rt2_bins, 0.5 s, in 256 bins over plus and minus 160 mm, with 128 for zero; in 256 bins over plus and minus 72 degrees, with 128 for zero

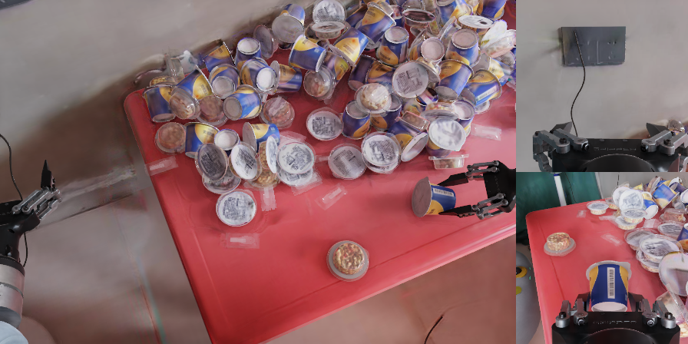R 355 -454 34, 29 78 -56, 93 -36 -3, 55. L 549 224 243, 96 -11 -24, -12 -99 -3, 104. Camera 102 -2 887, 44 -15 -89, -33 -94 0

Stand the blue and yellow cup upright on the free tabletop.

0 128 128 128 126 130 128 84 128 128 128 128 128 128 0
